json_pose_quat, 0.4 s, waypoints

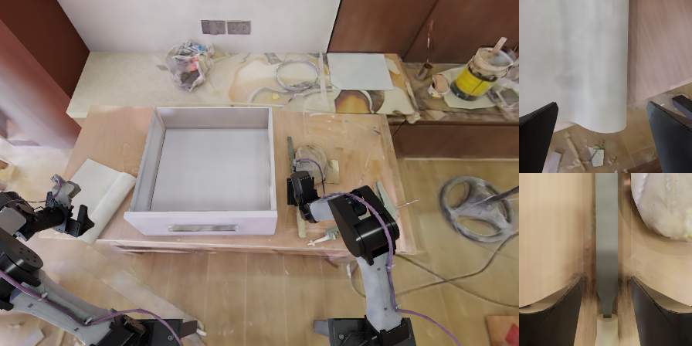R 458 -156 18, 68 3 -73, 6 -100 1, 46. L 336 583 102, 53 -24 -81, -39 -92 1, 86. Camera 63 0 977, 45 -1 -89, 0 -100 1
{"right": {"position": [0.458, -0.156, 0.018], "rotation": [0.007, -0.930, -0.028, -0.365], "gripper": 0.046}, "left": {"position": [0.336, 0.583, 0.102], "rotation": [0.068, 0.932, -0.190, 0.300], "gripper": 0.086}}

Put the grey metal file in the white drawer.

{"right": {"position": [0.462, -0.154, 0.019], "rotation": [0.012, -0.930, -0.022, -0.368], "gripper": 0.045}, "left": {"position": [0.336, 0.584, 0.102], "rotation": [0.067, 0.933, -0.190, 0.299], "gripper": 0.087}}
